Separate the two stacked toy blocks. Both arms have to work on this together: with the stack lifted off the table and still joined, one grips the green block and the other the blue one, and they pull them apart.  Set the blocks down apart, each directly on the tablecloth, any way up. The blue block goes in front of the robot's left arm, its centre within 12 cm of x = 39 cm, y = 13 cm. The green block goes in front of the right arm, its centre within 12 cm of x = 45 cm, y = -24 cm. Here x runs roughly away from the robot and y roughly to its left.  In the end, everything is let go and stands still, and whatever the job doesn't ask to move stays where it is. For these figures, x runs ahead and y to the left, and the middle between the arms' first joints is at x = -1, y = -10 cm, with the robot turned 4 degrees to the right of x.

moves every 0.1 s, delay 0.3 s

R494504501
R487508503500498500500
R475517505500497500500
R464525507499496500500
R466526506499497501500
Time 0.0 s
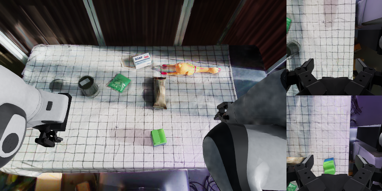C565 R553640279502600501499501400085e549556160 L428638286500600503497503400085e423557165

R463530507498497502500
R461533508498496502500
R459535509498496502500
R457538509497496502500
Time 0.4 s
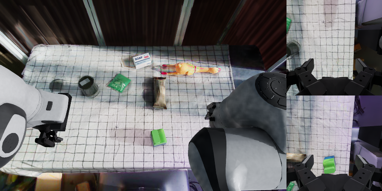C565 R546644280503600503503503400085e549555161 L428638286500600503497503400085e423557165

R456540509497496502500
R457540508497496502500
R458542508497496502500
R459543507497495502500
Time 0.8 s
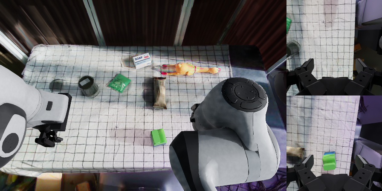C565 R535653283502600503509502400085e549552169 L428638286500600503497503400085e423557165

R461543507497495502500
R463544506497496502500
R466542505497496502500
R469538504497497502500
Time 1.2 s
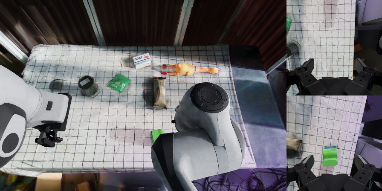C565 R526661285502600502515502401085e548550177 L428638286500600503497503400085e423557165

R476529503498498502500
R479524503498499502500
R482520503
R483518503498499502500
